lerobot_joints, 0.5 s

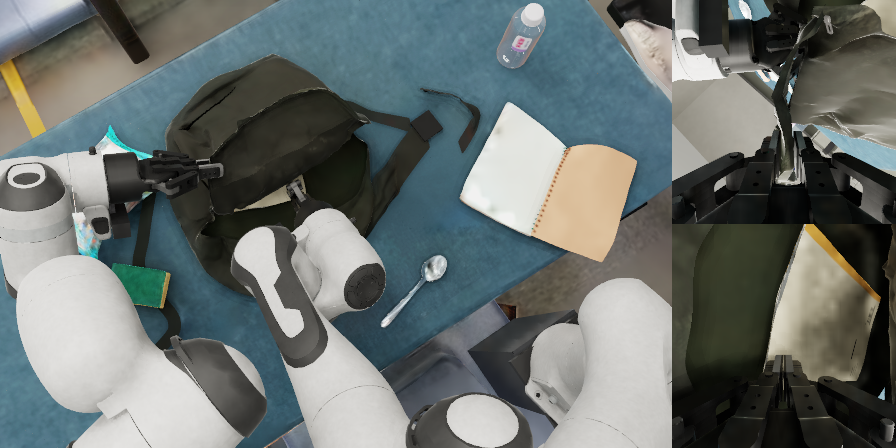R joints -88 -56 129 -120 150 177 143, 517 -7 35, 67 -2 -74, 74 -3 67, 1. L joints 1 41 6 -89 -61 81 -133, 591 96 197, -33 -88 -33, 74 -2 -68, 11. Camera 250 79 1181, 16 -10 -98, -55 -84 0
{"right_j1.pos": -88.1, "right_j2.pos": -55.9, "right_j3.pos": 129.1, "right_j4.pos": -120.1, "right_j5.pos": 149.6, "right_j6.pos": 176.7, "right_j7.pos": 142.5, "right_grip.pos": 1, "left_j1.pos": 1.3, "left_j2.pos": 41.0, "left_j3.pos": 6.4, "left_j4.pos": -89.0, "left_j5.pos": -60.6, "left_j6.pos": 81.1, "left_j7.pos": -132.8, "left_grip.pos": 13}

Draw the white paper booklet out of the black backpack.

{"right_j1.pos": -86.5, "right_j2.pos": -56.9, "right_j3.pos": 127.6, "right_j4.pos": -123.2, "right_j5.pos": 148.8, "right_j6.pos": 173.5, "right_j7.pos": 144.3, "right_grip.pos": 0, "left_j1.pos": 1.3, "left_j2.pos": 41.0, "left_j3.pos": 6.4, "left_j4.pos": -89.0, "left_j5.pos": -60.6, "left_j6.pos": 81.1, "left_j7.pos": -132.8, "left_grip.pos": 0}
